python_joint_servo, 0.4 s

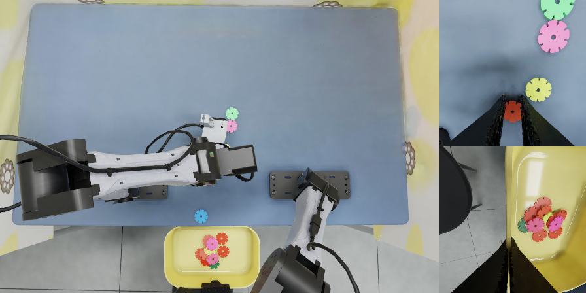R joints 143 129 83 -56 13 53, -256 10 -48, 31 6 -95, 95 0 31, 3. L joints -80 83 40 -44 -13 -73, 77 19 14, 23 -1 -97, -12 -99 -2, 23. Camera -3 -13 847, 12 1 -99, 0 -100 -1
right.servo_j([2.498, 2.259, 1.456, -0.984, 0.232, 0.930])
right.gripper.move(0.003)
left.servo_j([-1.390, 1.450, 0.704, -0.771, -0.234, -1.275])
left.gripper.move(0.023)

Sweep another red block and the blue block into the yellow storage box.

right.gripper.move(0.000)
left.servo_j([-1.616, 1.396, 0.655, -0.908, -0.195, -1.547])
left.gripper.move(0.022)
